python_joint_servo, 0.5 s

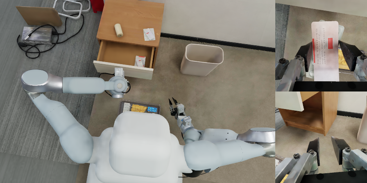R joints -1 19 -105 121 49 32 45, 362 -185 303, 84 37 -40, 40 -92 0, 23. L joints -29 -42 81 -124 -146 -1 -72, 413 136 365, 36 3 -93, 11 -99 1, 48. Camera -5 9 1549, 30 2 -95, 10 -100 1
right.servo_j([-0.017, 0.325, -1.831, 2.114, 0.850, 0.560, 0.790])
right.gripper.move(0.023)
left.servo_j([-0.503, -0.734, 1.407, -2.167, -2.557, -0.022, -1.263])
left.gripper.move(0.048)

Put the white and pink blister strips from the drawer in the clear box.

right.gripper.move(0.022)
left.servo_j([-0.384, -0.778, 1.493, -2.136, -2.438, -0.113, -1.198])
left.gripper.move(0.030)
